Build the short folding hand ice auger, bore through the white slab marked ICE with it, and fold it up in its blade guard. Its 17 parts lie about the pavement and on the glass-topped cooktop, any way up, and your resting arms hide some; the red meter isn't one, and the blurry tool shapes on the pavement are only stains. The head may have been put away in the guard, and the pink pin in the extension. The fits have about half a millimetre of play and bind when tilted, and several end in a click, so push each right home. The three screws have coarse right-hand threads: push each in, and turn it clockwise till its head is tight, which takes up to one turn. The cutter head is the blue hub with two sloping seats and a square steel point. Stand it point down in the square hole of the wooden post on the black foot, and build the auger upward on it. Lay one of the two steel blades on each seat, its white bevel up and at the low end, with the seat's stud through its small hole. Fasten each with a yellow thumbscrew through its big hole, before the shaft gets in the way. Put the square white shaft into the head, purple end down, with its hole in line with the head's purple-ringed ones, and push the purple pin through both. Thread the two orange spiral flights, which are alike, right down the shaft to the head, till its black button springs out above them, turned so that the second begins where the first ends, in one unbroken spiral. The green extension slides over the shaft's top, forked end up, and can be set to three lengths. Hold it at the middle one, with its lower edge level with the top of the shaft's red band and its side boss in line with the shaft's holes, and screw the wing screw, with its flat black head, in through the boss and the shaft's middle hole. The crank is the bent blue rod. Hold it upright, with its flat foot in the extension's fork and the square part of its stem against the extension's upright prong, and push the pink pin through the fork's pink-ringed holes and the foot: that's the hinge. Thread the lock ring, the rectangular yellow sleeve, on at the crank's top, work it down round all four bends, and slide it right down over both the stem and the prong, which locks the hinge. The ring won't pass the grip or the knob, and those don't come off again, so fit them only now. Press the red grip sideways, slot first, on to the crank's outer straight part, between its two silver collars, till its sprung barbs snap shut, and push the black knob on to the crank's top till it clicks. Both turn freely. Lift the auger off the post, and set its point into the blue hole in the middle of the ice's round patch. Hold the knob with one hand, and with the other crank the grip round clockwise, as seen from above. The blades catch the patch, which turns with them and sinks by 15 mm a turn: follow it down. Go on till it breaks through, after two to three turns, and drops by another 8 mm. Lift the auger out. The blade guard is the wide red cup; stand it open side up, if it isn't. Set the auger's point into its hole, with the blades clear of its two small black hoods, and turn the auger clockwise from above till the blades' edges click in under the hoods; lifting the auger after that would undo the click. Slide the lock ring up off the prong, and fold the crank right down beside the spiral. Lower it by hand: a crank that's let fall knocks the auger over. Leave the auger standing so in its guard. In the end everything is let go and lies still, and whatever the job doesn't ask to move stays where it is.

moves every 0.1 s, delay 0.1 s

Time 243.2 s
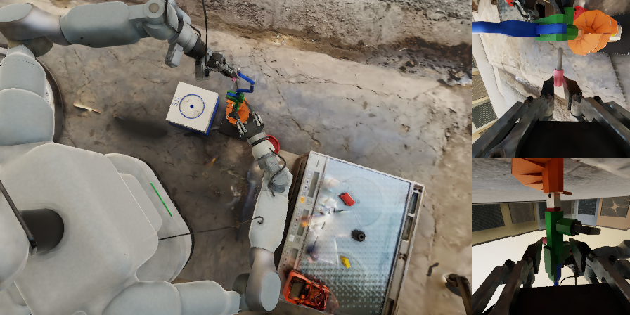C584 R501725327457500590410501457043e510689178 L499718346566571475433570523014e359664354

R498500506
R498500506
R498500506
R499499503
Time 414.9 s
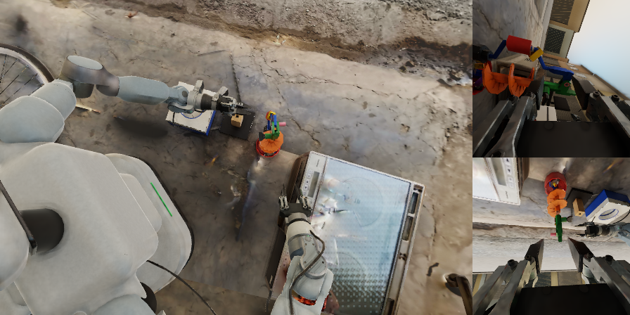C584 R542712252502572570400502501039e501633122 L513752325598494481499404527043e375696336

L499501494
L499502496
L499503497
L498503497
L498503497
L499503497
L499502498
L499502498
L499502498
L499502498
L499502498
L499502498
L499502498
L499501499
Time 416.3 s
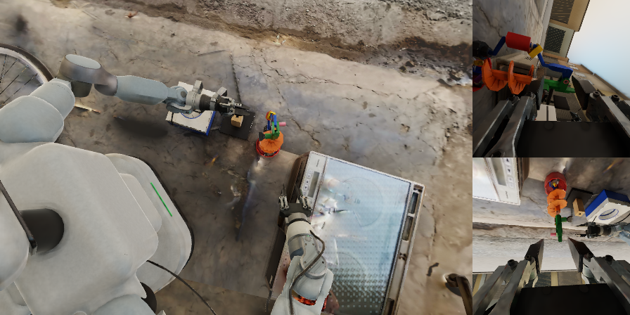C584 R542712252502572570400502501039e501633122 L513752324598494480500404528043e373695336

hold
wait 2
L495492501508499498500
L491484502516499496500
L488479502518499495500
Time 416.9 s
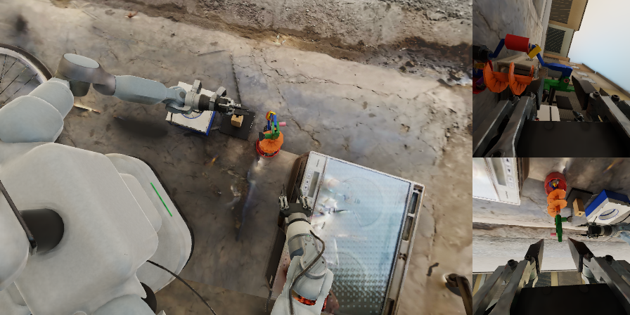C584 R542712252502572570400502501039e501633122 L511751324598494481498402520043e372694337

L488478501518499495500
L488479500518499496500
L489478502518499496500
L494486500509500497500
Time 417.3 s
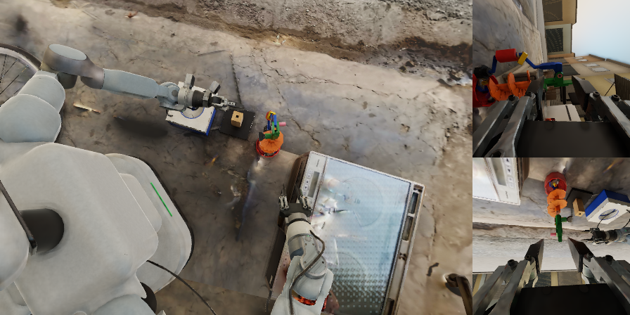C584 R542712252502572570400502501039e501633122 L506743325598494481492401492043e365688341

L498494499
hold
hold
hold
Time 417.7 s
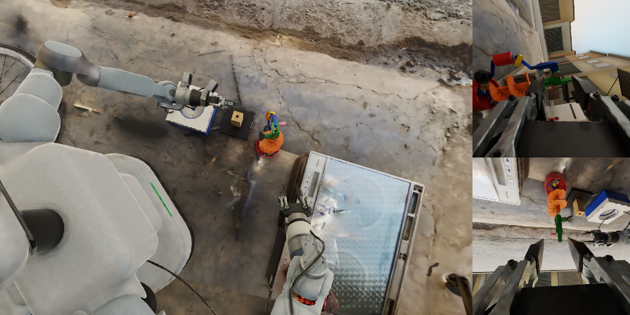C584 R542712252502572570400502501039e501633122 L505741325598493480490401487043e364686342

hold
hold
hold
hold
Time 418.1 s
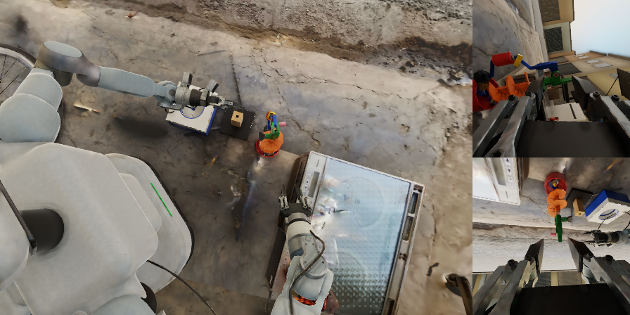C584 R542712252502572570400502501039e501633122 L505741325598493480490401488043e364686342

hold
hold
hold
hold
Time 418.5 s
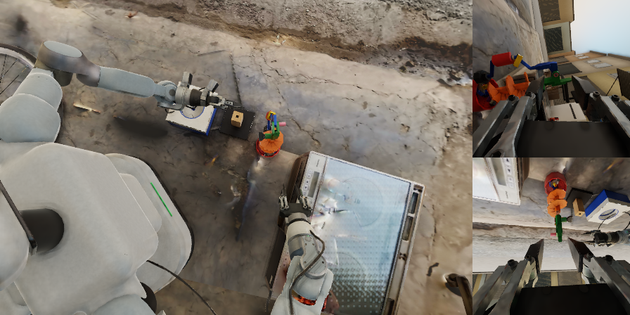C584 R542712252502572570400502501039e501633122 L505741325598493480490401487043e364686342

hold
hold
hold
hold
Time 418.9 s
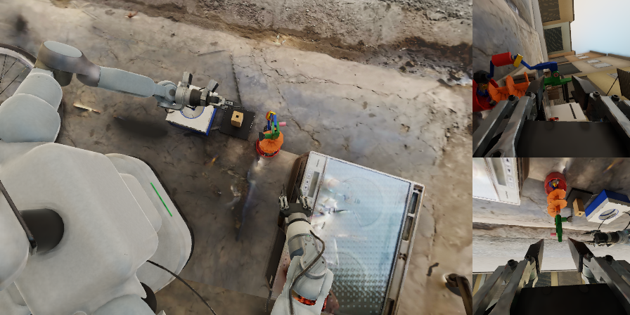C584 R542712252502572570400502501039e501633122 L505741325598493480490401487043e364686342

done
